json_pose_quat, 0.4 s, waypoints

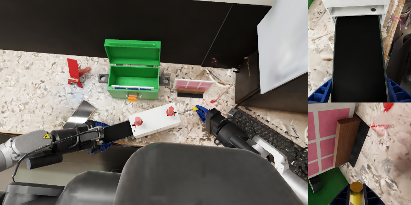R 337 -151 65, 64 52 -57, -54 -22 -81, 16. L 196 217 59, 25 -63 -73, -93 -36 0, 71. Camera 125 17 914, 26 2 -97, 8 -100 0
{"right": {"position": [0.337, -0.151, 0.065], "rotation": [0.434, -0.764, 0.449, -0.162], "gripper": 0.016}, "left": {"position": [0.196, 0.217, 0.059], "rotation": [0.206, 0.768, -0.525, 0.304], "gripper": 0.071}}

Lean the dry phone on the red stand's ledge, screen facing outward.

{"right": {"position": [0.344, -0.169, 0.063], "rotation": [0.436, -0.765, 0.445, -0.164], "gripper": 0.000}, "left": {"position": [0.195, 0.233, 0.061], "rotation": [0.204, 0.760, -0.539, 0.300], "gripper": 0.051}}
